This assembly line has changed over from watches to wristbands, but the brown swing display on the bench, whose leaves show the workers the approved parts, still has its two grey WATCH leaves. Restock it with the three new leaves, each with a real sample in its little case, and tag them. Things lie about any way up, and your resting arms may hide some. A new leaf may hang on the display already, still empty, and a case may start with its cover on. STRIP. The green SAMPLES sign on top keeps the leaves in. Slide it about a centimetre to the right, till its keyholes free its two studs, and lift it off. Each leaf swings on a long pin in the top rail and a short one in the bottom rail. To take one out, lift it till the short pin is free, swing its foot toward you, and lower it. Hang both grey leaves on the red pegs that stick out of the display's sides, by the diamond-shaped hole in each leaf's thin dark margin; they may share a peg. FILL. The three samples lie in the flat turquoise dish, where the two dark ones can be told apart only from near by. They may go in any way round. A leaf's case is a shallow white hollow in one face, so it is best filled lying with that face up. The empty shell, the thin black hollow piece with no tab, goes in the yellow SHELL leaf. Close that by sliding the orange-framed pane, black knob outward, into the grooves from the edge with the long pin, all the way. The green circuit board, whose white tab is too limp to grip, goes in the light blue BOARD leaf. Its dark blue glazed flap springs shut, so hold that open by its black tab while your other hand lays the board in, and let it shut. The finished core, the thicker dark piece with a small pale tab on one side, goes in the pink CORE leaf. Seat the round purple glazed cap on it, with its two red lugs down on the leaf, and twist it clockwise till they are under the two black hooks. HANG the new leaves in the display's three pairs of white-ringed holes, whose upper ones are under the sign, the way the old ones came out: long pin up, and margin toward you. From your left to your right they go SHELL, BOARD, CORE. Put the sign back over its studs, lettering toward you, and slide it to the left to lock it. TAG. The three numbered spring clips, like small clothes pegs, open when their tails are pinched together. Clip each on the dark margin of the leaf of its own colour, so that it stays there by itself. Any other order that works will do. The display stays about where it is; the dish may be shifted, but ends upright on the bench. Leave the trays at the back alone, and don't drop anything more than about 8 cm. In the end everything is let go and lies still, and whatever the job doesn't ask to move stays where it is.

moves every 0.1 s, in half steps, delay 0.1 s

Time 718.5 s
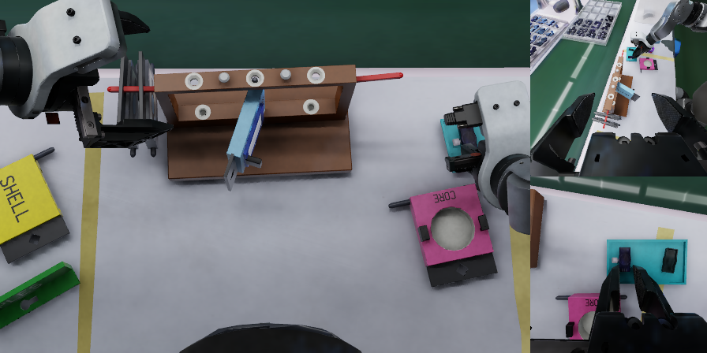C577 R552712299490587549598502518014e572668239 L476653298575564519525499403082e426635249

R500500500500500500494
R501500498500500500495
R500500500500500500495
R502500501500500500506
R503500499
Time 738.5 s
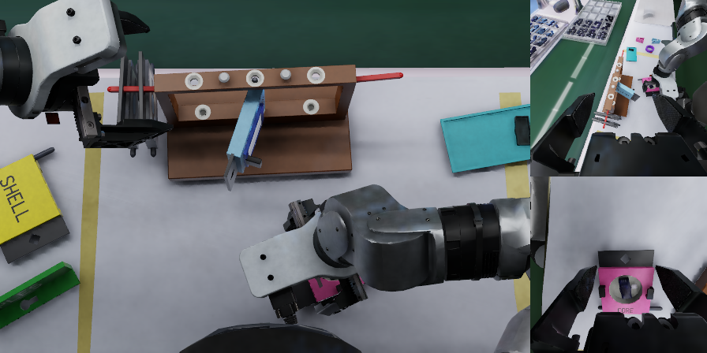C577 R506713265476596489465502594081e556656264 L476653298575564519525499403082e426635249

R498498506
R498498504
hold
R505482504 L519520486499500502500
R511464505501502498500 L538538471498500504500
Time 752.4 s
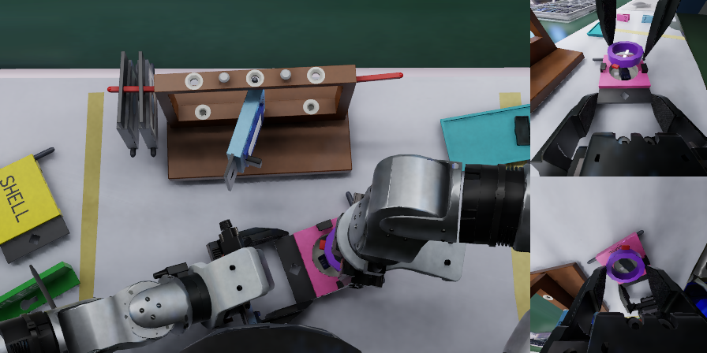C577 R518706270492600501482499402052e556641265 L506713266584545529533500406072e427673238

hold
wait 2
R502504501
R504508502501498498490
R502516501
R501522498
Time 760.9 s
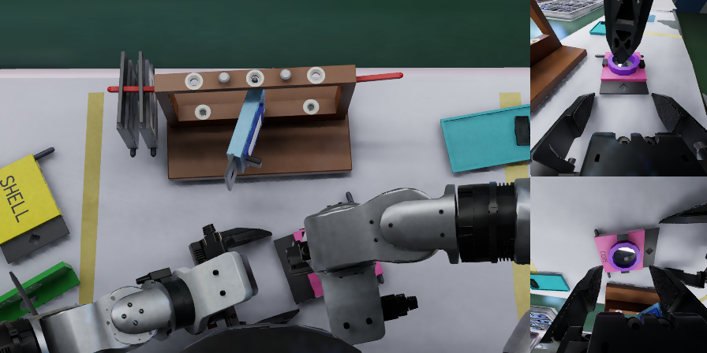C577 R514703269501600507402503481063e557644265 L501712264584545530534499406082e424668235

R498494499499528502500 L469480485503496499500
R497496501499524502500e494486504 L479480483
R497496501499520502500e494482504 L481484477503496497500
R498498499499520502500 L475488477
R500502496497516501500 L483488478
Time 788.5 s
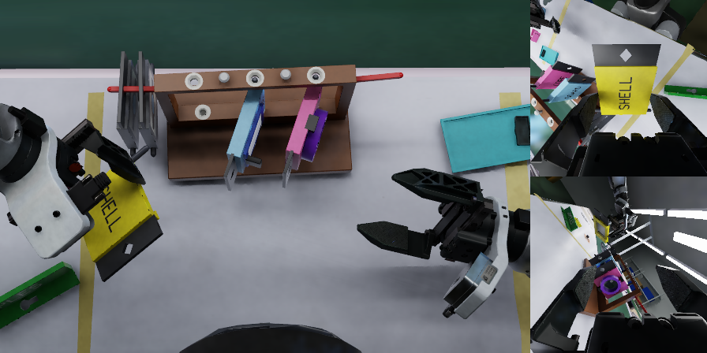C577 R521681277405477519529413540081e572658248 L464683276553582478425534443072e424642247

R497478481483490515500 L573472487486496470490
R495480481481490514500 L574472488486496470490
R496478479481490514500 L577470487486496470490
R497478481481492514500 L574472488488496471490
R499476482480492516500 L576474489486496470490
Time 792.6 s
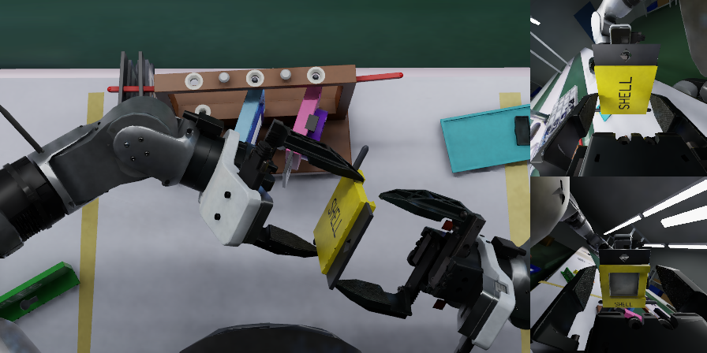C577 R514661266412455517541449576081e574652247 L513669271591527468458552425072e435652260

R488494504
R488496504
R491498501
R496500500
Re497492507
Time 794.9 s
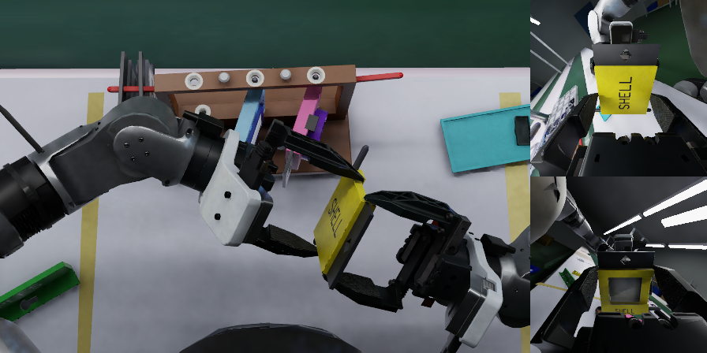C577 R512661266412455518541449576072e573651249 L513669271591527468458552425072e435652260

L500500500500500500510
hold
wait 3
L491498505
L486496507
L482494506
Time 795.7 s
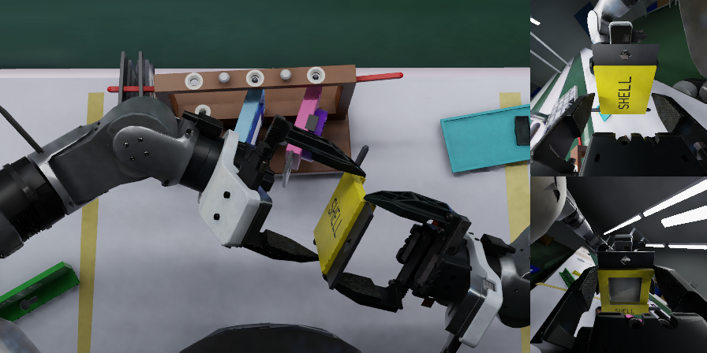C577 R512661266412455518541449576072e573651248 L512669272591527468458552425082e434652260

L490496504
L490496502
L490498502
L488496502
L488496504
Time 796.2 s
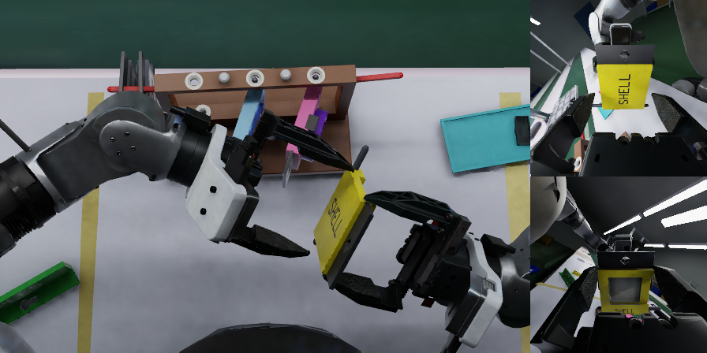C577 R512661266412455518541449576072e573651248 L510668272591527468458552425082e433652259

L490498504
L492498503
L495500502
hold
hold
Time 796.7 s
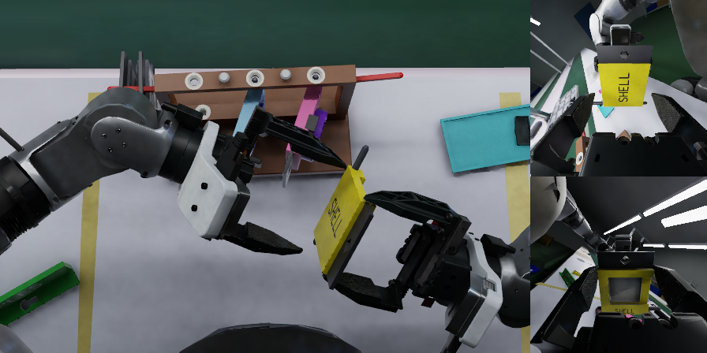C577 R512661266412455518541449576072e573650249 L509668273591527468458552425082e432651258

hold
R490510498496500490490 L472494514496496500500
R480522496491500481490 L447486528493492501500
R475532498485502474490 L430480538493488501500
R485526500486504481490 L452484526496492498500
R485526500486504481490 L451484525494490498500
R482528497488502478490 L443484528494488500500
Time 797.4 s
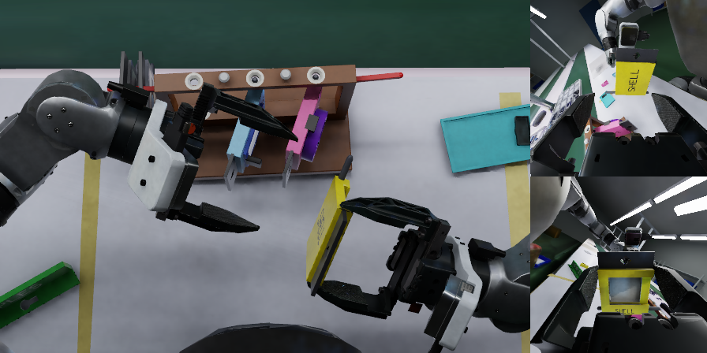C577 R508665265407469519533448579072e573647249 L498665278592526472462548421082e429650255

R478532495486500472490 L427480539491484501500
R486524498488500482490 L452486526494490500500
R486526496486500481490 L452486527494488500500
R484528496488498478490 L442486530493486501500
R480532496487498473490 L427480541491480501500
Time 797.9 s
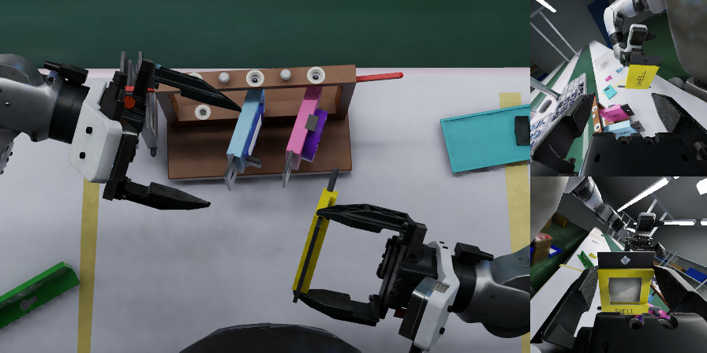C577 R503670264403486518522449583072e572644250 L485661284594526479470544415082e427648253

R488526497489500480490 L449486529493486501500
R483532495487500475490 L474494515496492500500
R477538493486498466490 L492500503
R472544490483496458490e502482494
R472550488482496455490e502486494
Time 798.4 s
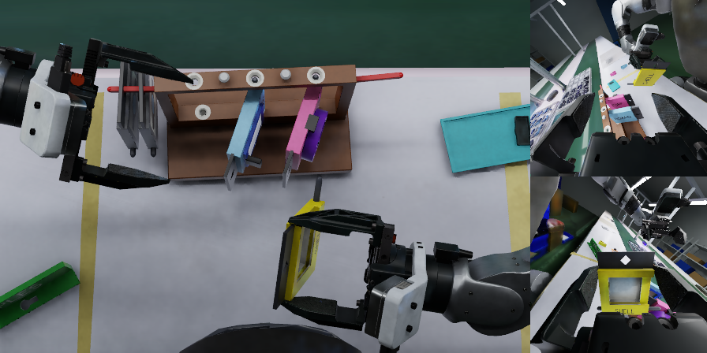C577 R499677263402510515508451587072e571639252 L479660288595525484474541412082e426648252

R472548490482496455490
R469546487484494454490
R471546486484494454490
R475548483483496454490
R478548484483496454490e460486539
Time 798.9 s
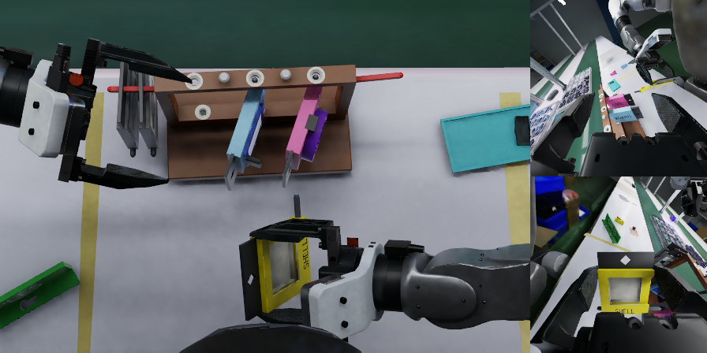C577 R492687261410543508489460591072e566635256 L479660288595526484475541412082e426647252

R478546484484496454490e449486544
R478544486487496453490
R477540488489496454490
R480540491489498454490
R483538495489500454490
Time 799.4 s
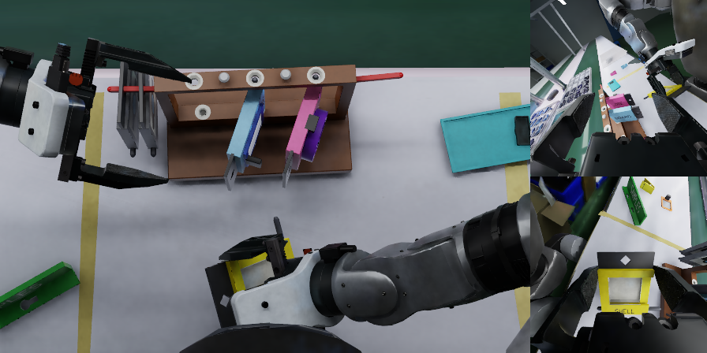C577 R487696256430572497472477593072e551631265 L479660288595526484475541412082e426647252

R481536499491502453490
R481534499493502454490
R480532500493502456490e412498509
R481530503494504456490e415504501
R481530505495504459490
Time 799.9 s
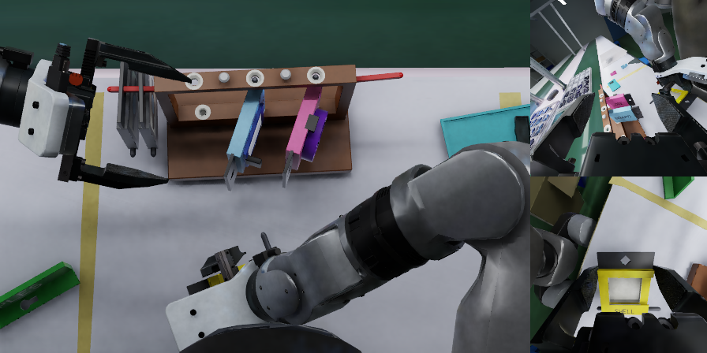C577 R483705254460591491464493593072e531629269 L479660288595526484475541412082e426647252

R483528504498504462490
R487518510500506474490
R491514511501506487490e482522501
R494512510e503528508
R492514508
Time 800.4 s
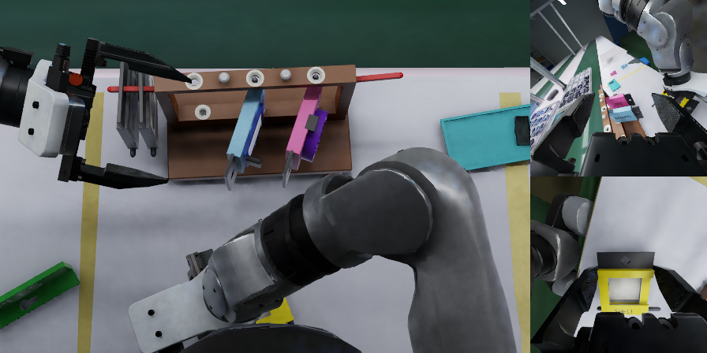C577 R482710252478597488465504593072e520631268 L479660288595526484475541412082e426647252

R491510511
R492508510
R494510508
R494510508e507522505
R493510506e508524506
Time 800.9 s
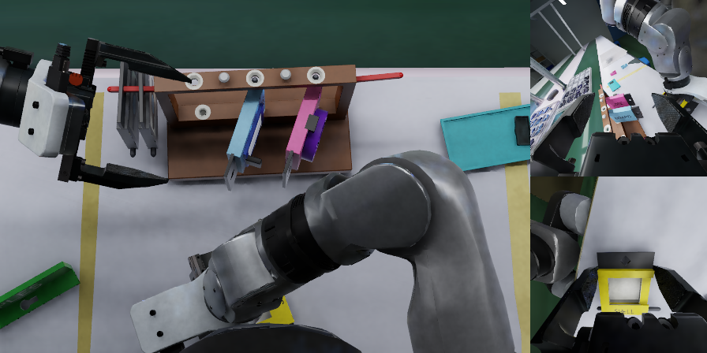C577 R482713253478597489464503593072e520635269 L479660288595526484475541412082e426647252

R492504508
R491500511
R492498508
R493498506
R493498506
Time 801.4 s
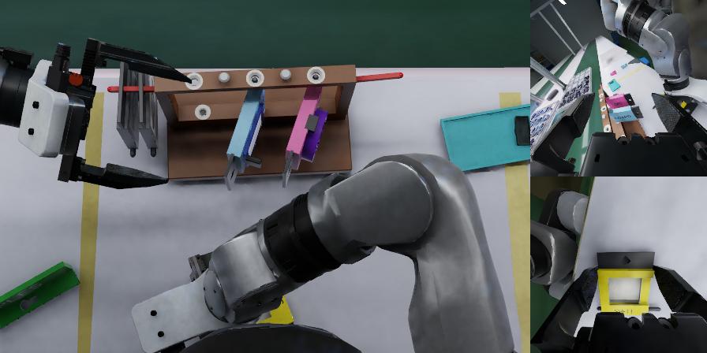C577 R482714253478597489464502593072e521638270 L479660288595526484475541412082e426647252

R493498506
R494498504
R495498502
hold
hold
hold
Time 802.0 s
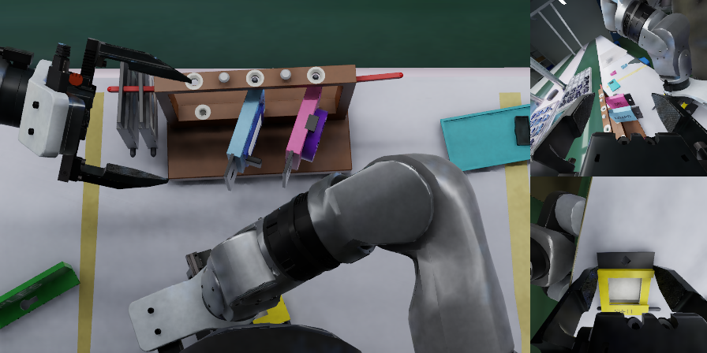C577 R481713254477597490465501594072e521638270 L479660288595526484475541412082e426647252

hold
R500500500500500500514
R500500500500500500511
R500500500500500500510
hold
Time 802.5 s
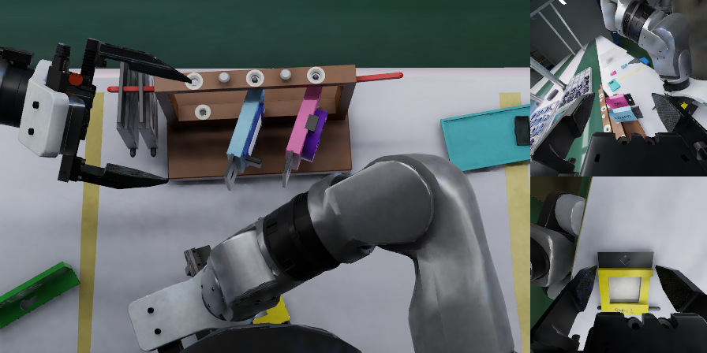C577 R481713254477597490465501594081e521637270 L479660288595526484475541412082e426647252

hold
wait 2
R508478501
R514454504500502500500
R530450512499516502500
R542462513495528502500
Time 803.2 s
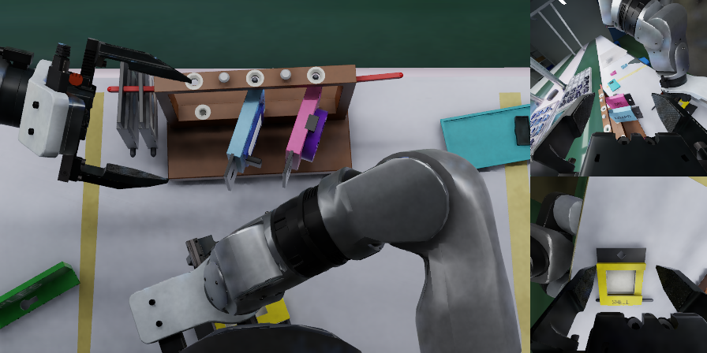C577 R483708256476597493468499595081e526635270 L479660288595526484475541412082e426647252

R552476520496538505500e579502507
R556482521497540503500e584510502
R558488522498542504500
R557490524500540504500
R557494524500542504500
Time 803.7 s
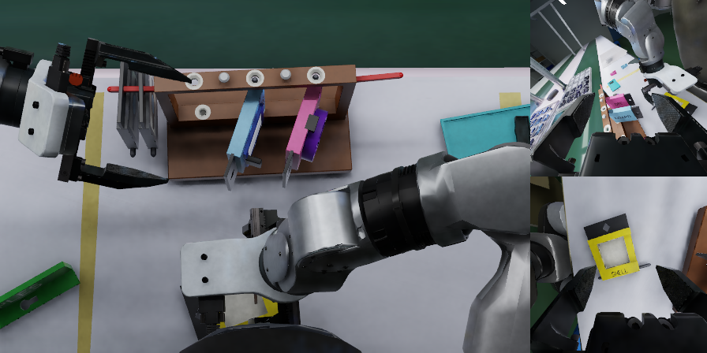C577 R495704263471596501500499600081e542634269 L479660288595526484475541412082e426647252

R559498525498542504500
R559500525498542504500
R560502527500542504500
R558502527500540504500
R558502527500540504500
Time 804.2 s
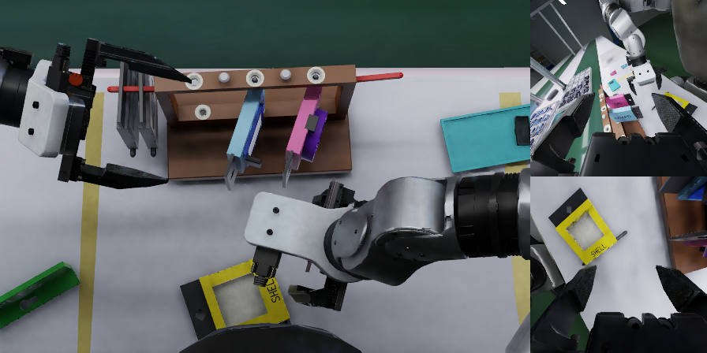C577 R508703271470595512533499594081e557634263 L479660288595526484475541412082e426647252

R559502529501542503500
R559502529503542503500e549512460
R559502529503542503500e543512459
R559498531502542505500
R558496537505542504500
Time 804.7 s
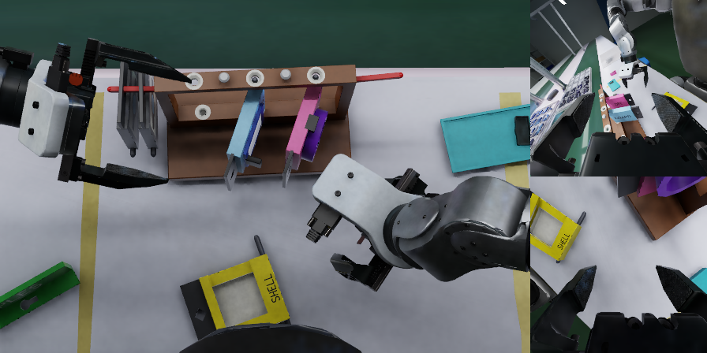C577 R522704278474594523562498579082e568635255 L479660288595526484475541412082e426647252

R559498536504544506500
R561500534502544505500
R564500533502544505500
R567502532503544503500
R569504533504544506500
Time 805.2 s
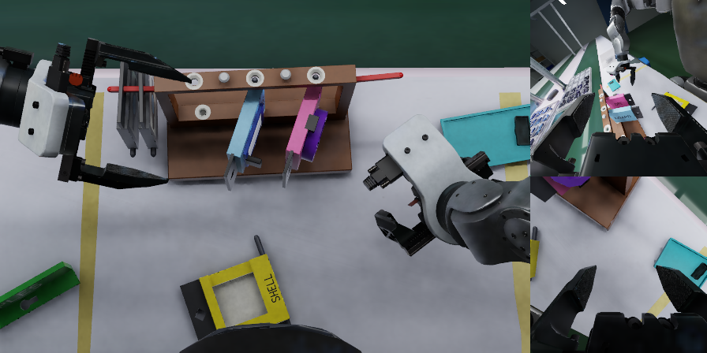C577 R536703286481592535584497554082e573635247 L479660288595526484475541412082e426647252

R572506535506546507500
R575506538507546505500
R548498531507530503500
R545492538509526504500
R550492541511526505500
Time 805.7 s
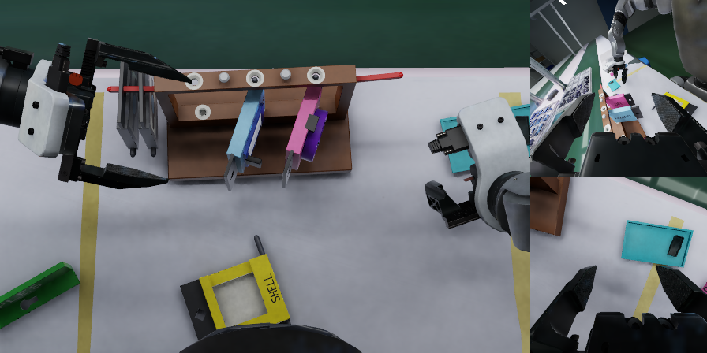C577 R549706292489591541596498530082e576638243 L479660288595526484475541412082e426647252

R557500535509528504500
R550502530509524504500
R545504523507518503500
R540504519506516502500
R534504517504512502500
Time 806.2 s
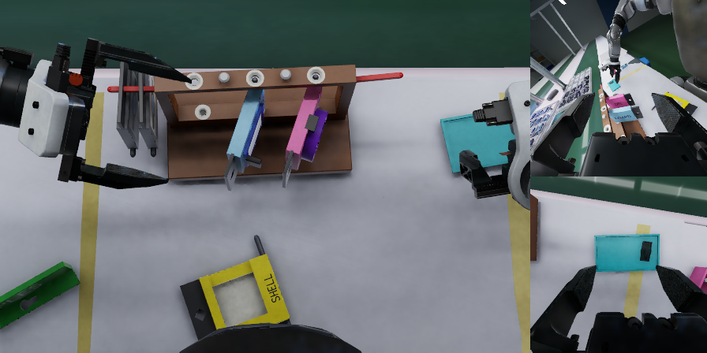C577 R560707297494588546599500513082e576640242 L479660288595526484475541412082e426647252

R527504513504510502500e504516495
R522504509504508502500e504516495
R515494515506504500500
R510486522509504499500
R514496512504504500500
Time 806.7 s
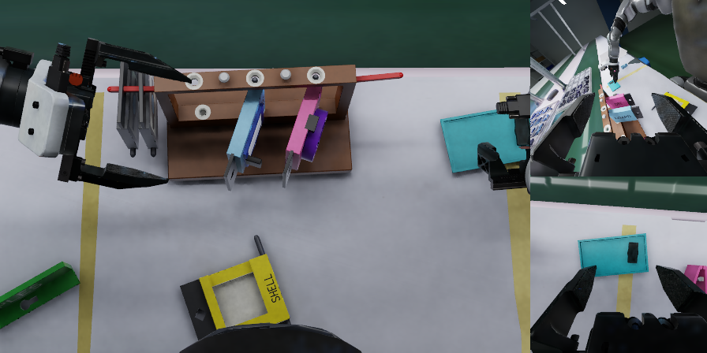C577 R564708299496588548600500507082e577642242 L479660288595526484475541412082e426647252

R513498510
R516500509503504499500
R510500506
R507500503
R504498502
